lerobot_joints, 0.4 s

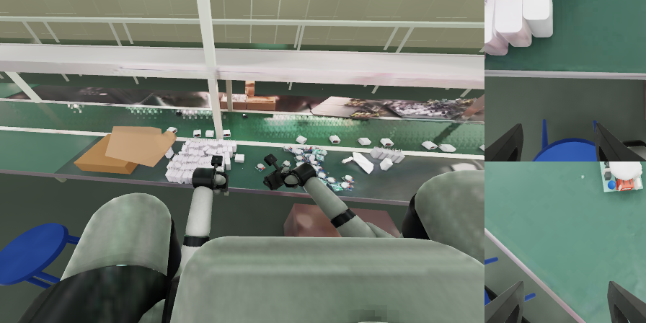R joints 1 24 -24 -114 4 59 -17, 521 -72 73, 47 36 -81, 61 -80 0, 56. L joints 21 6 -7 -136 -1 83 2, 470 162 106, 53 -3 -85, -6 -100 0, 49. Torso joints 680. Base. Camera 62 59 669, 70 0 -72, 1 -100 0
{"right_j1.pos": 0.7, "right_j2.pos": 24.3, "right_j3.pos": -23.8, "right_j4.pos": -114.1, "right_j5.pos": 4.1, "right_j6.pos": 59.4, "right_j7.pos": -16.9, "right_grip.pos": 63, "left_j1.pos": 20.7, "left_j2.pos": 6.3, "left_j3.pos": -6.6, "left_j4.pos": -136.4, "left_j5.pos": -0.9, "left_j6.pos": 82.8, "left_j7.pos": 1.6, "left_grip.pos": 54, "t1.pos": 680.0, "forward.pos": 0.0, "left.pos": 0.0, "turn_left.pos": 0.0}

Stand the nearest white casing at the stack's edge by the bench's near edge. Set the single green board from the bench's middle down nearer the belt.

{"right_j1.pos": 0.7, "right_j2.pos": 24.3, "right_j3.pos": -23.8, "right_j4.pos": -114.1, "right_j5.pos": 4.0, "right_j6.pos": 59.4, "right_j7.pos": -16.9, "right_grip.pos": 64, "left_j1.pos": 20.7, "left_j2.pos": 6.3, "left_j3.pos": -6.5, "left_j4.pos": -136.4, "left_j5.pos": -0.9, "left_j6.pos": 82.8, "left_j7.pos": 1.6, "left_grip.pos": 56, "t1.pos": 680.0, "forward.pos": 20.2, "left.pos": -0.7, "turn_left.pos": 0.3}
